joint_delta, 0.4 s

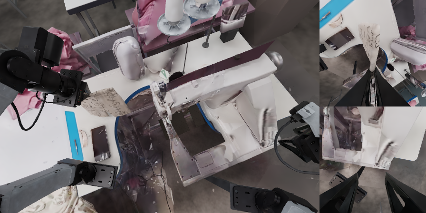R joints -16 65 58 -74 -15 -54, 202 -334 251, 22 20 -95, 64 -77 -2, 60. L joints -1 76 73 -73 1 -88, 262 314 283, 24 -1 -97, 97 -6 24, 8. Camera 92 13 712, 33 11 -94, 13 -99 -7

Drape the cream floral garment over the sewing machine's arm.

R500500500500500500501 L154354440422471425492
